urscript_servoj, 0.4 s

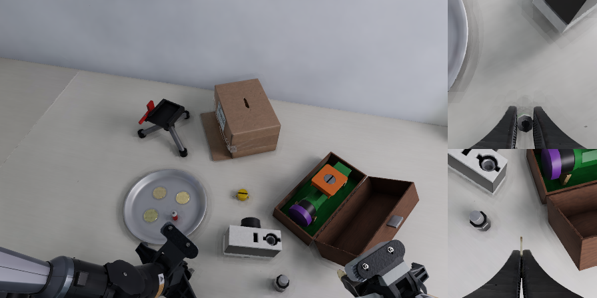R joints -23 50 -27 34 59 -75, 176 -241 151, 41 39 -83, 70 -72 1, 1. L joints -76 91 -30 57 23 -98, 150 55 41, 44 -22 -87, -47 -88 -1, 13. Camera 1 -67 688, 58 15 -80, 25 -97 0
servoj([-0.4018, 0.8642, -0.4691, 0.5987, 1.0319, -1.3033]) # right
rq_move(253) # right
servoj([-1.3233, 1.5888, -0.5258, 1.0007, 0.4074, -1.7087]) # left
rq_move(223) # left

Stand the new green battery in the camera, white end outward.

rq_move(255) # right
servoj([-1.2539, 1.5348, -0.8640, 0.4500, 0.6576, -0.9233]) # left
rq_move(241) # left
